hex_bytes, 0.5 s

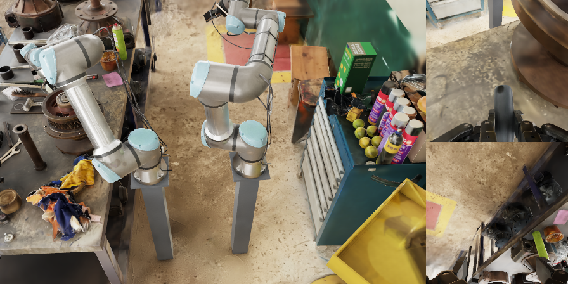R 13 882 1545, -38 72 58, -85 -2 -53, 88. L -685 1246 1376, 46 87 -19, -39 0 -92, 26. Camera 1317, 0 74 67, 100 -1 0

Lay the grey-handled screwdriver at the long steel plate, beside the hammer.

8008008008008008000003E3BA15BC9A57FA532FEC
